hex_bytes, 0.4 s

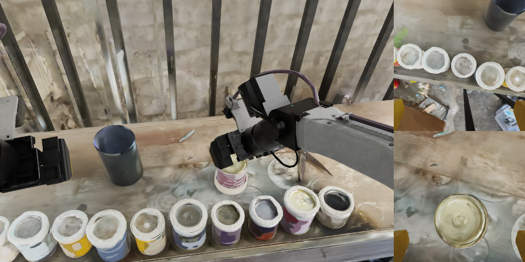R 95 537 489, -25 82 51, 91 1 42, 93. L -258 375 288, -13 88 45, 96 0 27, 94. Camera 679, 0 70 71, 100 0 0

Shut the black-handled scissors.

849A2489C76572B87C000800800800800800800000
